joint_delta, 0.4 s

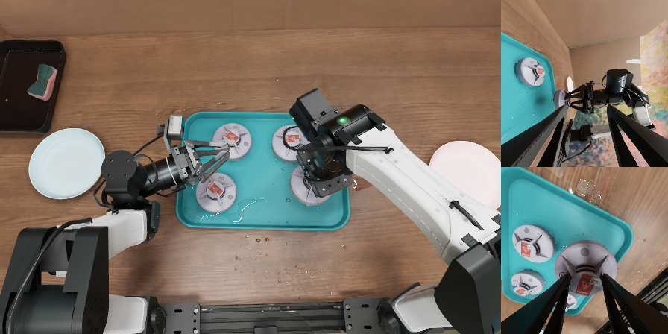R joints 29 98 75 -66 -1 97, 275 -101 118, 2 3 -100, -93 -37 -2, 46. L joints -2 94 23 71 69 -81, 308 86 196, 34 -94 1, -15 -5 99, 54. Camera 63 35 809, 33 0 -94, -3 -100 -1

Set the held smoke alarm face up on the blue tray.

R510533377632509504454 L520484478481539506501
